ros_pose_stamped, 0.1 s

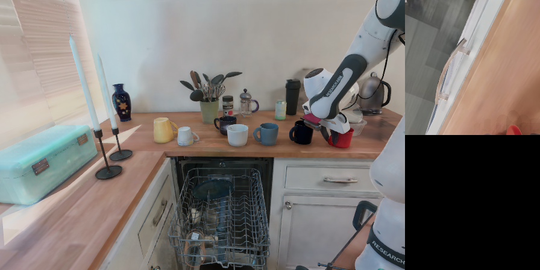R 337 -384 40, -14 -39 -91, 94 -35 0, 35. Camera -39 591 473, 75 -54 -39, -61 -79 -6
pose: {position: {x: 0.3366, y: -0.3840, z: 0.0400}, orientation: {x: 0.802, y: 0.557, z: -0.176, w: 0.124}}
gripper: {position: 0.0352}

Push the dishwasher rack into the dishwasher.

pose: {position: {x: 0.3409, y: -0.3676, z: 0.0954}, orientation: {x: 0.802, y: 0.557, z: -0.177, w: 0.123}}
gripper: {position: 0.0375}
